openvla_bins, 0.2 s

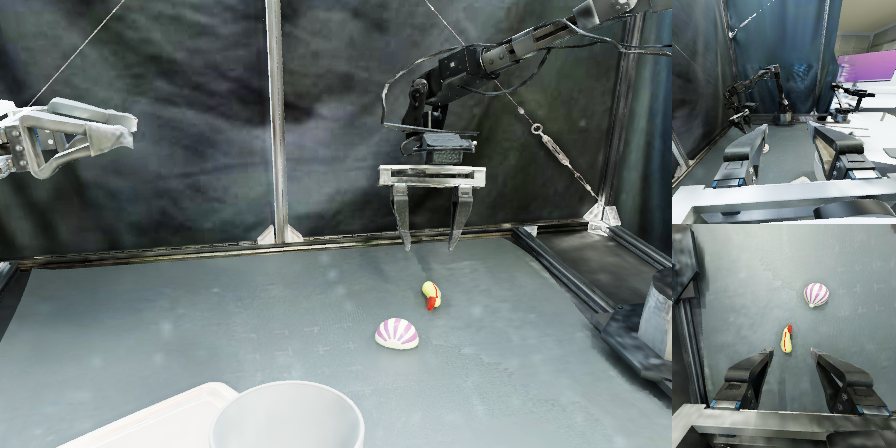R 133 27 924, 0 100 -5, -100 0 -4, 53. L -193 -84 584, 98 -17 11, 16 31 -94, 62. Camera 454, 0 -93 -37

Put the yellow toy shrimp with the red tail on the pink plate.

128 136 132 128 128 128 187 128 128 128 128 128 128 255
